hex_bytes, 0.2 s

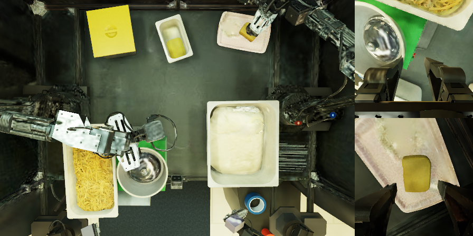R 303 788 330, -10 99 5, 59 2 81, 62. L -141 614 -106, 5 98 -17, -34 18 92, 37. Camera 871, 0 100 -5, 100 0 0

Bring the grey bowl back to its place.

8008008008008008000008257C1804809822844663
